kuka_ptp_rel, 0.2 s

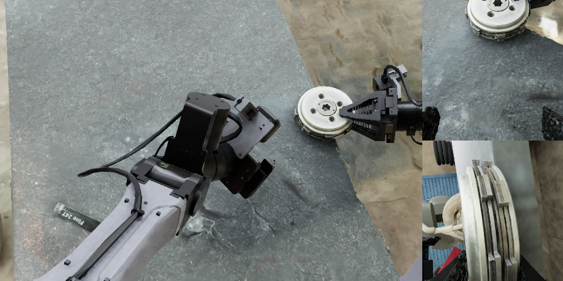R joints -40 144 97 -80 -66 -38, 376 -332 24, 40 85 -33, -17 -28 -94, 35. L joints -38 103 63 -6 21 17, 330 -115 97, 29 -68 -67, -90 -43 5, 82. Camera 95 21 700, 40 -11 -91, -26 -96 0

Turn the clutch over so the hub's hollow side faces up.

R: PTP_REL {A1 0.12, A2 -0.88, A3 -0.49, A4 0.31, A5 -0.14, A6 0.76}
R: GRIP(0.0)
L: PTP_REL {A1 0.70, A2 -5.56, A3 -1.92, A4 -5.11, A5 -2.71, A6 -2.30}
L: GRIP(81.0)
